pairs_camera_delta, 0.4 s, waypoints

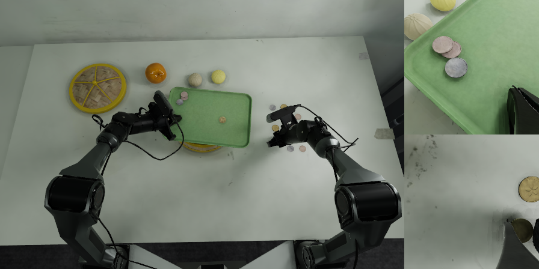R 271 8 941, -11 9 99, 91 -40 14, 23. L -83 -54 912, 65 -13 75, 53 79 -32, 0. Camera 912, -2 -36 -93

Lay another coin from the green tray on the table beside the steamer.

R: position x=+2 y=+2 z=+10 rotation rx=+0.2 ry=-0.2 rz=+0.6 grip=+12 | L: position x=+1 y=+0 z=+0 rotation rx=-0.1 ry=+0.2 rz=+0.1
